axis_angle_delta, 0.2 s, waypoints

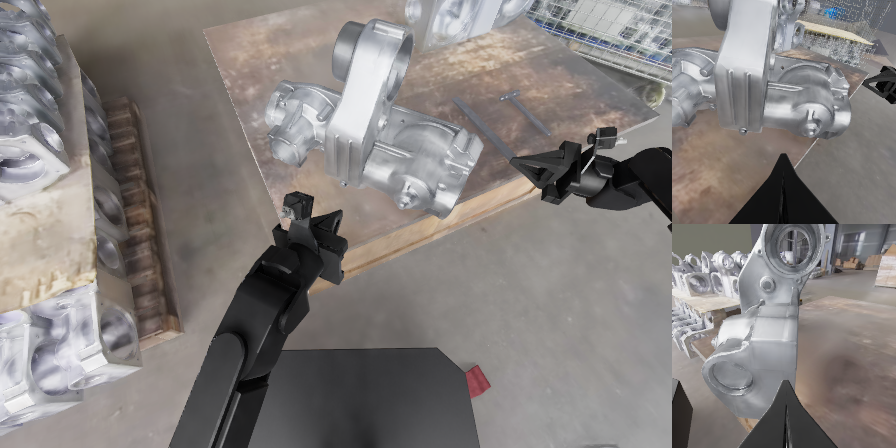R 587 -325 151, 40 92 -5, 92 -40 0, 0. L 445 19 199, 83 -49 -26, -46 -87 17, 0. Base. Camera 219 23 595, 48 0 -88, -1 -100 0

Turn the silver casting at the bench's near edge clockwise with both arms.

right position: 0.0 0.0 0.0; rotation: 0.27 -0.84 -0.47 0.1
left position: 0.0 0.0 0.0
base: 1.0 0.0 -0.1
